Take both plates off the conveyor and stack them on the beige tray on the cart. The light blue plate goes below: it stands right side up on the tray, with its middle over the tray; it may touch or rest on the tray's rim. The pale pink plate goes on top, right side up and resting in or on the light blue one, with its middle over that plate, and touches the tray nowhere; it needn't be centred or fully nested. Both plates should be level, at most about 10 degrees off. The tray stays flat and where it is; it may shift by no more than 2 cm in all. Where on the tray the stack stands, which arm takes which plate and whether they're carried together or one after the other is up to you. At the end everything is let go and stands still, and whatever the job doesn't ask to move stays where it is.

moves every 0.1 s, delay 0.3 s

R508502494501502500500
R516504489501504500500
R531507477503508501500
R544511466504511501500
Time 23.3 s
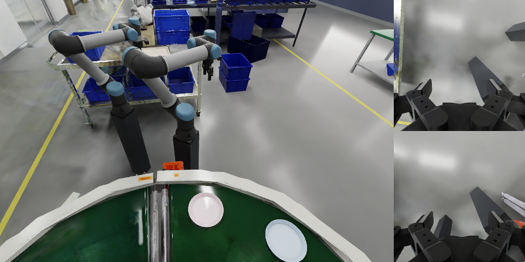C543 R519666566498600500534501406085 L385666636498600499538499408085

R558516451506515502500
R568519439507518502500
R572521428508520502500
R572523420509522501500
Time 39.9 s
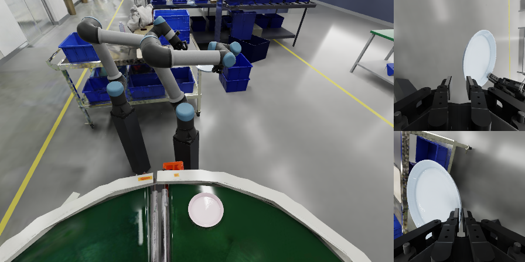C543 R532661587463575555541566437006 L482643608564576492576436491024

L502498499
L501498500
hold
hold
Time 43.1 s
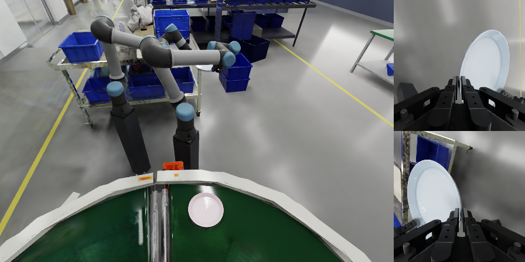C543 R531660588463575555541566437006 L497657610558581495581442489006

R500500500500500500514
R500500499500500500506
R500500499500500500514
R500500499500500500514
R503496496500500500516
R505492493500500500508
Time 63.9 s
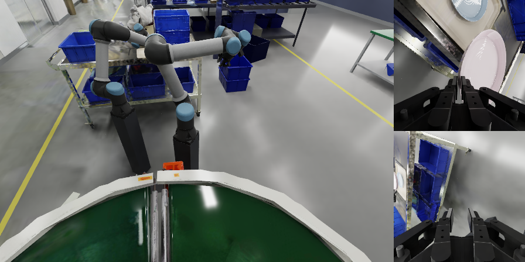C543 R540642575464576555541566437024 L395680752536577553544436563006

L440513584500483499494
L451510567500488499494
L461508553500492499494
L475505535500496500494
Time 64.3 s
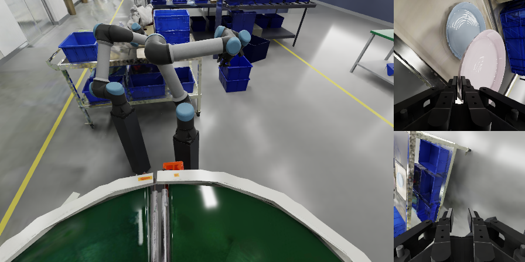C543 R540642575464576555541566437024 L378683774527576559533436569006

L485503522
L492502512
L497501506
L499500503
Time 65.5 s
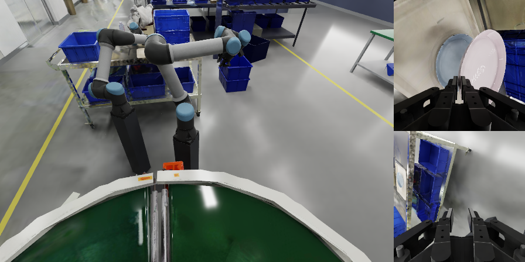C543 R540642575464575555541566437024 L366686790522576561527435571006

L504547510505499498494
L505557511505499498494
L504555508505499499494
L504550505504500499494
L503540502
L503532500
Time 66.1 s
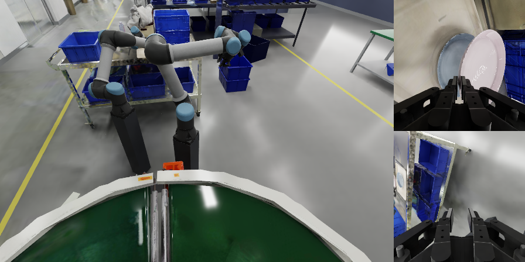C543 R540642575464575555541566437024 L367695793523574564526433569006

L503523500
L502517499
L502511499
L502507499
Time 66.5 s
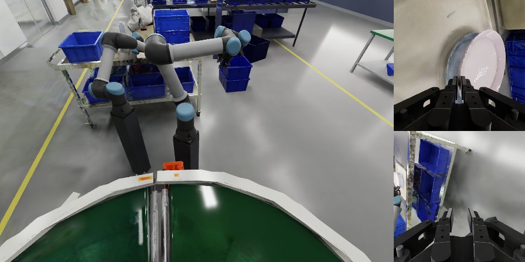C543 R540642575464575555541566437024 L367705794523572566525431567006

L502505499
L502504499
L502503499
L502502499
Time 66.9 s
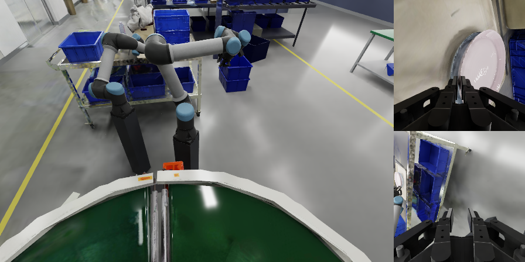C543 R540642575464575555541566437024 L367708794523572566525430567006

L502501499
hold
hold
hold
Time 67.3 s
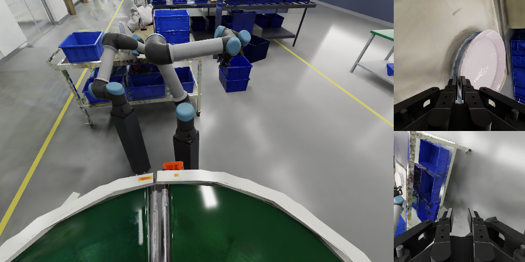C543 R540642575464575555541566437024 L367709794523572566525430567006

hold
L500499500500500500514
hold
L500498499500500500510
L500498499500500500510
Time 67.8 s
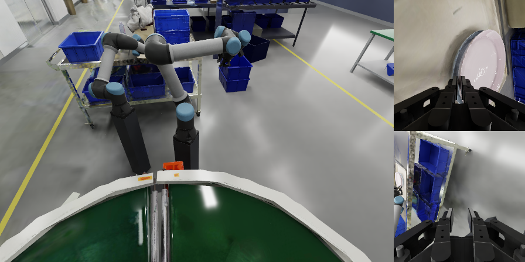C543 R540642575464575555541566437024 L368709794523572566525430567006

L498495496
L497490493
L495479484
L493470475
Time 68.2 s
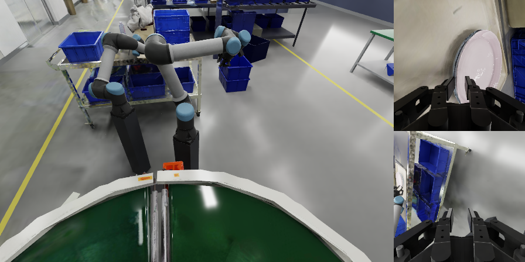C543 R540642575464575555541566437024 L368709793523572565525431567016

L492463469500500500508
L492459464500500500508
L492457462500500500508
L492456461500499500508
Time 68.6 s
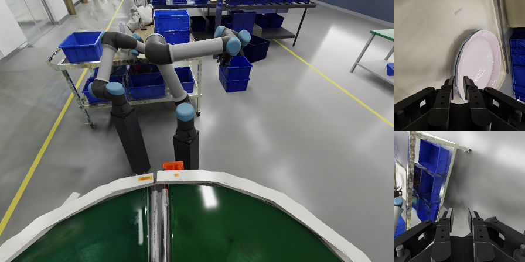C543 R540642575464575555541566437024 L367705789523572565525431568016

L493466470
L495475479
L496485488
L498491494
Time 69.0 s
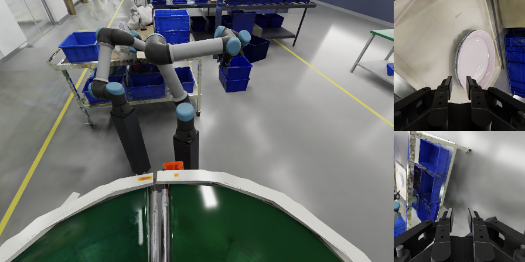C543 R540642575464575555541566437024 L366696781523572565525431568024

L498494498
L499496499
L499496500
L499498500
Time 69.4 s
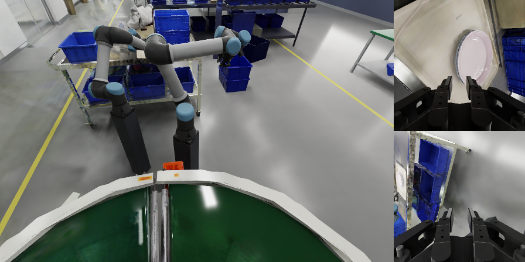C543 R540642575464575555541566437024 L365692777523573565525431568024

hold
hold
hold
hold
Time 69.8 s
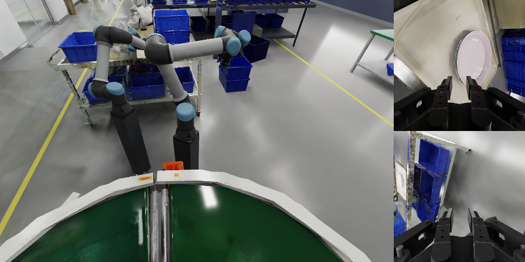C543 R540642575464575555541566437024 L365691777523572565525431568024

hold
hold
hold
hold
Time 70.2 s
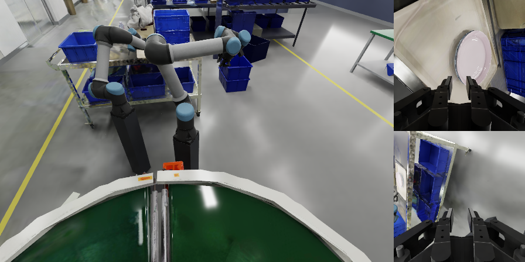C543 R540642575464575555541566437024 L365691777522572565525431568024

hold
hold
hold
hold
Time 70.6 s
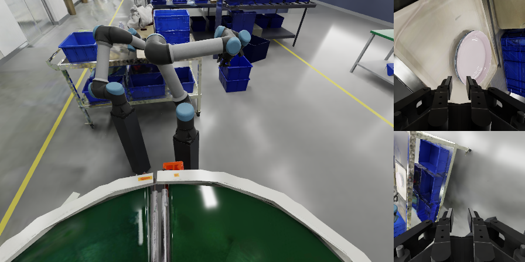C543 R540642575464575555541566437024 L365691777522572565525431568024

hold
hold
hold
hold
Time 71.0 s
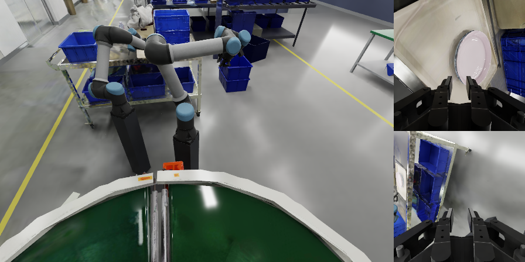C543 R540642575464575555541566437024 L365691777523572565525431568024

done
